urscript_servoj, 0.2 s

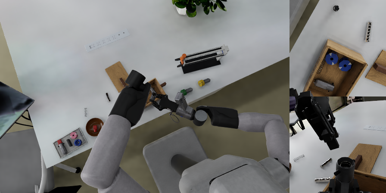R joints 21 38 -65 -106 51 -4 -19, 449 46 156, 75 64 -18, 60 -76 -23, 25. L joints -117 18 133 -76 82 -55 24, 496 92 211, 11 -14 -98, 83 56 1, 29. Camera 283 172 1120, 20 -9 -98, -41 -91 0
servoj([0.3713, 0.6641, -1.1269, -1.8423, 0.8901, -0.0705, -0.3360]) # right
rq_move(165) # right
servoj([-2.0360, 0.3200, 2.3156, -1.3328, 1.4251, -0.9525, 0.4105]) # left
rq_move(149) # left

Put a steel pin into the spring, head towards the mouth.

rq_move(213) # right
servoj([-1.9993, 0.3021, 2.3669, -1.2649, 1.5333, -0.9079, 0.5266]) # left
rq_move(153) # left
